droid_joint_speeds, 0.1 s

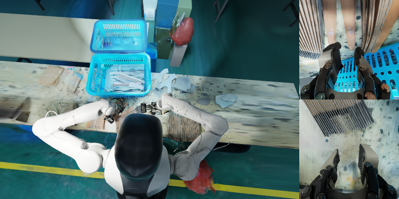R joints 18 -48 -12 -110 -2 -30 53, 354 -24 90, -4 50 -86, 99 14 3, 38. L joints 145 24 -143 -128 172 -22 52, 361 213 55, 26 -16 -95, 56 83 1, 24. Camera 77 -45 1072, 35 2 -94, 8 -100 1

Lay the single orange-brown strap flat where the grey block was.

[0.00, 0.00, 0.00, 0.00, 0.00, 0.00, 0.00, 0.69, 0.07, -0.01, -0.05, 0.01, 0.02, 0.00, 0.06, 0.80]
